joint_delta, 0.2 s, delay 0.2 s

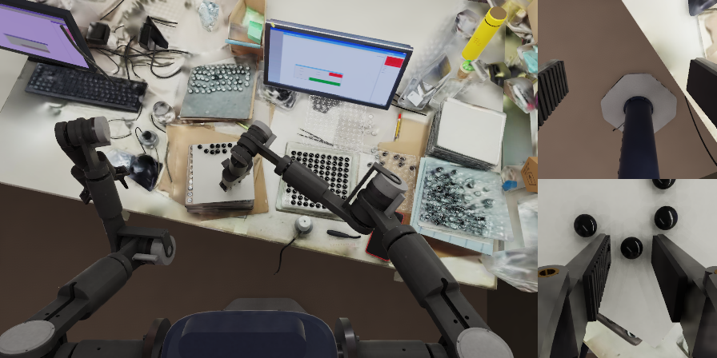R joints -26 108 30 -44 43 84 14, 522 86 96, 16 14 -98, 63 -78 -1, 29. L joints -129 -105 88 -104 23 145 -31, 445 422 198, -7 1 -100, 66 -75 -6, 75. Camera 45 -36 1356, 36 1 -93, 0 -100 -1

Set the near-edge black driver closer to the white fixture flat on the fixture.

R500500500497499502500480
